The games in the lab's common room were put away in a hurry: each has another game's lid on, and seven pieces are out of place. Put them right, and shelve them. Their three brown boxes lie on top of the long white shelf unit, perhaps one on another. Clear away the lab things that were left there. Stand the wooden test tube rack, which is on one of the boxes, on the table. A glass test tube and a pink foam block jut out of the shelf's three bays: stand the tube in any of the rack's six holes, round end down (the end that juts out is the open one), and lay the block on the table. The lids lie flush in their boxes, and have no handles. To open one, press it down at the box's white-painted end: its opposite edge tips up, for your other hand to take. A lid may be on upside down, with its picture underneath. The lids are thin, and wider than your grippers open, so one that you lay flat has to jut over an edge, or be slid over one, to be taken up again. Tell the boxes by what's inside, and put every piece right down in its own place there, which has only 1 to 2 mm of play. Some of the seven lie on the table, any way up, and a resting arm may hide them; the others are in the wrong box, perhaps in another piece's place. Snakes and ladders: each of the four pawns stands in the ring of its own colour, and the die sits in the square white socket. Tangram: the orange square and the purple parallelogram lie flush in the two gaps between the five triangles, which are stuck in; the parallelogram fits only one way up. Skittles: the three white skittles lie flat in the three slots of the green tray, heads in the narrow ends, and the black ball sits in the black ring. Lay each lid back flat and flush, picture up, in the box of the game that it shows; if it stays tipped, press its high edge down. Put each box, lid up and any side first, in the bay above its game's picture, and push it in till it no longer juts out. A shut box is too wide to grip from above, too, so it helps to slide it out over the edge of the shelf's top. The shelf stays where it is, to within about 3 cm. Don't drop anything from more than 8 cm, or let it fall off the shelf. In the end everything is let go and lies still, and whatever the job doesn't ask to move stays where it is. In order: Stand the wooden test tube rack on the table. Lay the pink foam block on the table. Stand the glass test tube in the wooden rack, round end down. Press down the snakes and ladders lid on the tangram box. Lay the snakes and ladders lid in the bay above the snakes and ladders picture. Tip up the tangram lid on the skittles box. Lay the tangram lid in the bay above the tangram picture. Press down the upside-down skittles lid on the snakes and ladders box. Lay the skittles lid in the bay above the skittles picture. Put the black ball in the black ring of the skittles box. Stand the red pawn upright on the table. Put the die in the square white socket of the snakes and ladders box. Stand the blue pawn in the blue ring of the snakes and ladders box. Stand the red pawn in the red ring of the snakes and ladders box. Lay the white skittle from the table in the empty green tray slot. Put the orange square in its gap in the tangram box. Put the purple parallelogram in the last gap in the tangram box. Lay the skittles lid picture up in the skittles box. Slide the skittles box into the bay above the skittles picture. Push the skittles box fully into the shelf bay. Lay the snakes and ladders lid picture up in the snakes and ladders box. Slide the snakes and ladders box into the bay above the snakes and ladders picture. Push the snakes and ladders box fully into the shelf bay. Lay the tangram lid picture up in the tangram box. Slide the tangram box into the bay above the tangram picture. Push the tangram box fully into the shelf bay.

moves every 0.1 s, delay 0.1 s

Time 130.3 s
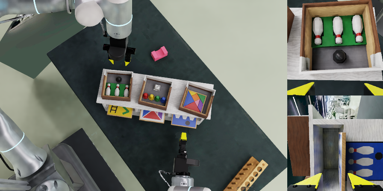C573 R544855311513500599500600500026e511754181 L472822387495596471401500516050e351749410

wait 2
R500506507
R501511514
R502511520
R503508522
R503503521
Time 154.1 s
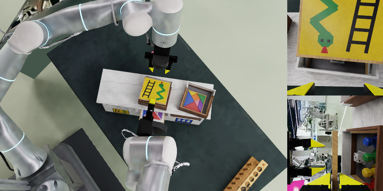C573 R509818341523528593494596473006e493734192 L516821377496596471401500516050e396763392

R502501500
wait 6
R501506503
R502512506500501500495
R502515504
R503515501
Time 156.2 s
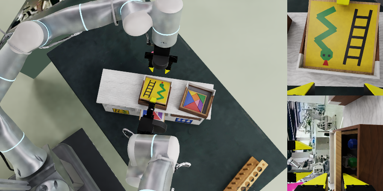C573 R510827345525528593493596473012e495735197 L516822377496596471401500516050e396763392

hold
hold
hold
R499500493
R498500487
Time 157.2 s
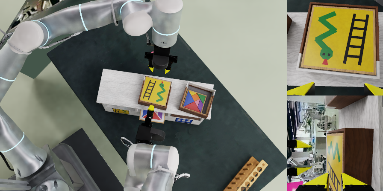C573 R507827333524528593493596473012e494735188 L516822377496596471401500516050e396763392

R502500493
R502500498
R502501499
hold
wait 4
R501509498505498499540 L499511501
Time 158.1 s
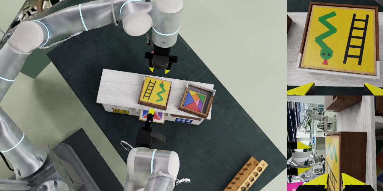C573 R507827332525528593493596473012e496736185 L516822377496596471401500516050e396764393

R501518496511496498540 L499523501
R505539490514495499540 L496535503
R507551489516495499526 L495542505
R506539496508497500513 L494538504
R503520504502499501500 L494532501
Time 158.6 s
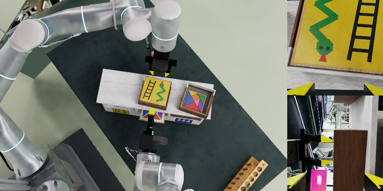C573 R509838332516502599500600498070e502742186 L516836377496596471401501516050e395767396

R499497510 L495519494
R499497506 L496509488
R499500502 L496502483
R500499502 L497499480
R500499502 L496498476
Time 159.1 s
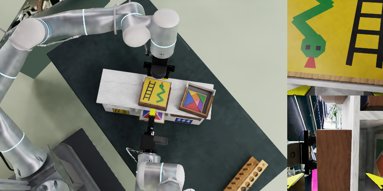C573 R509837334516500599500600500070e504744189 L515840371495596471401500515050e394768398

R500499502 L495498472
L496498475
L497497479
L499497488
L500497495
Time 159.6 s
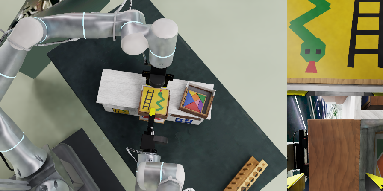C573 R509837334516500599500600500070e504744189 L513840362495596471401500516050e393766397

R500500500500500500460 L502492506
R500500500500500500460 L504487514
R500500500500500500460 L506472518
R500500500500500500460 L506461518
R500500500500500500460 L518458513500499494500
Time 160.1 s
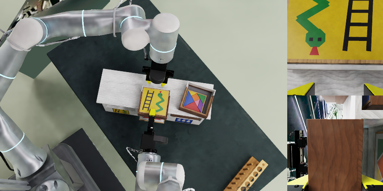C573 R509837334516500599500600500046e504744189 L513833368494595471401498516050e394766396

R500500500500500500460 L529461509500499489500
L548476501499500482500
L563490496498499475500
L563504492497500475500
L557513492497501478500
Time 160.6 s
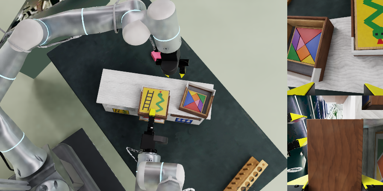C573 R509837334516500599500600500046e504744189 L540819370529591470407535515050e396767395

L543510495497500485500
L530506497497500491500
L517502499498500496500
L506501500
hold
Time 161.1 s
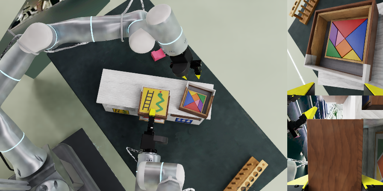C573 R509837334516500599500600500046e504744189 L554821369543584467414549514050e400775395

hold
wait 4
R499495496
R499491492
R495490472
R492491456
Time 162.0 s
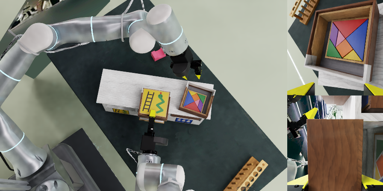C573 R508836330515500599501600500046e502743183 L554821369543584467414550513050e401776395

R493494445
R495496442
R485501452
R475506462
R452516481
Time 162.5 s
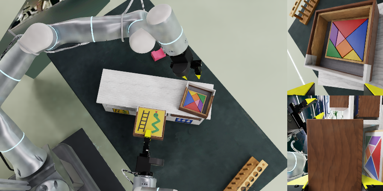C573 R500836308515500599502600500046e499744166 L554821369543584467414550513050e401776395

R436523495
R426530501499499503490
R426534501498498504490
R439539501497498504490
R450542501497498503490
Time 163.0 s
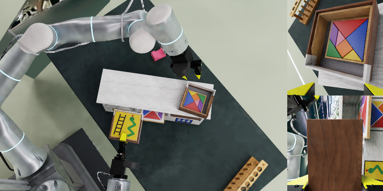C573 R471845309517497599503600503046e505748175 L554821369543584467414550513050e401776395

R472530505497499503490
R487518508497499503490
R498503512e505507509
R501497515e504505505
R502496515
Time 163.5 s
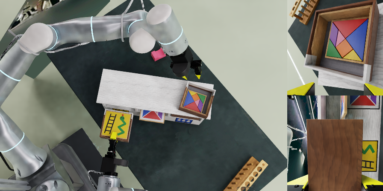C573 R465853313516500599500600500046e511753190 L554821369543584467414550513050e401776395

R501497515
R501498521
R501498528
R502497536
R502497540
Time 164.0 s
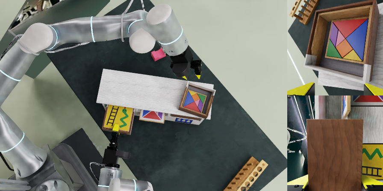C573 R468853324517501598499600499046e511754197 L554821369543584467414550513050e401776395

R501496543e498503532
R501497544e497503532
R500499531
R499502517
R498502506500499500514
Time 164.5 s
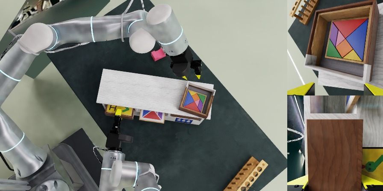C573 R470853339516500599500600500046e511755209 L554821369543584467414550513050e401776395

R499500503500499500513
R499499501500499500511
hold
R499499501
R499499501
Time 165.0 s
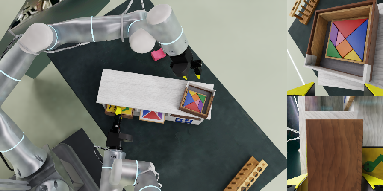C573 R470853340515500599500600500058e511755209 L554821369543584467414550513050e401776395

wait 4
R499500490
R498501480
R499502475
R501504475
R502502485500502501460
R502502495500502501460
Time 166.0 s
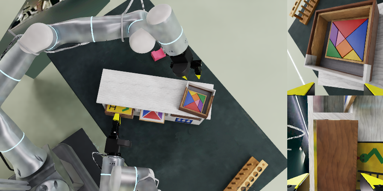C573 R468853332515499599500600501044e511755205 L554821369543584467414550513050e401776395

R502502499499501500472
R501502499499500500491
R503501508
R504500517
R504499525
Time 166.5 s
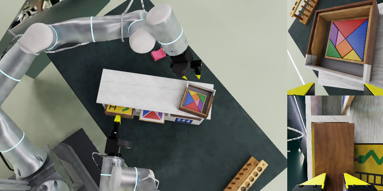C573 R469854334516500599500600500016e511755206 L554821369543584467414550513050e401776395

R502499528
R502499521
R501500513
R501501506
R500501502
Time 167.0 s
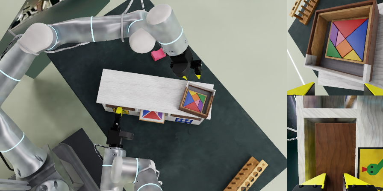C573 R470854343515500599500600500016e510755211 L554821369543584467414550513050e401776395

hold
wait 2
R499500490
R497501479
R501502468500501501508
R507503462499501501508
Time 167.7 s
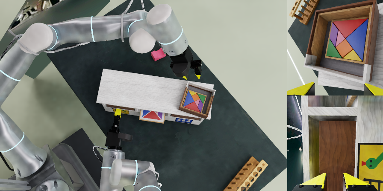C573 R469853335514499599500600501021e511754205 L554821369543584467414550513050e401776395

R531502467499501500505
R553501474
R569499479501503499500
R571499480501503499500
R569500480500503499500
